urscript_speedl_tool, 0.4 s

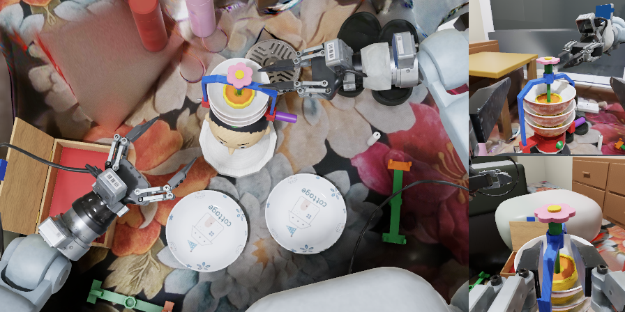R 51 997 350, -98 20 -3, -3 0 100, 27. L -94 967 238, 73 -9 67, 68 0 -74, 90. Camera 1436, 0 98 21, 100 0 0

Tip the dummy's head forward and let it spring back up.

speedl(in_tool([-0.001, 0.001, -0.005, 0.00, 0.00, 0.00]), a=5) # right
rq_move(184) # right
speedl(in_tool([0.000, 0.000, 0.000, 0.00, 0.00, 0.00]), a=5) # left
rq_move(27) # left
